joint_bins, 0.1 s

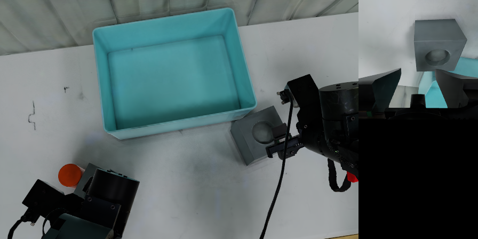R joints 5 102 62 -22 -3 -7, 408 -199 129, 42 10 -90, -24 97 -1, 56. L joints -25 94 54 -42 -26 -77, 296 209 130, 26 35 -90, -81 58 -1, 55. Camera 264 38 760, 28 -3 -96, -11 -99 0

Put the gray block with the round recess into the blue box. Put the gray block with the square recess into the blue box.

129 131 132 125 129 128 149 129 130 130 127 131 126 151
